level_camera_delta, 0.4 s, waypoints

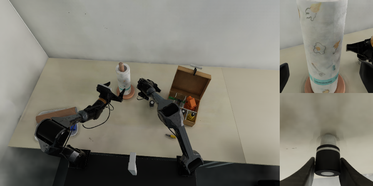R 96 972 595, 32 81 48, -83 0 56, 32. L -137 827 493, 43 29 85, 89 0 -45, 99. Camera 1021, 1 88 48, 100 -1 0

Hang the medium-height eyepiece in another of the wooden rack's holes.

R528438457496499496468 L500500500500500500501
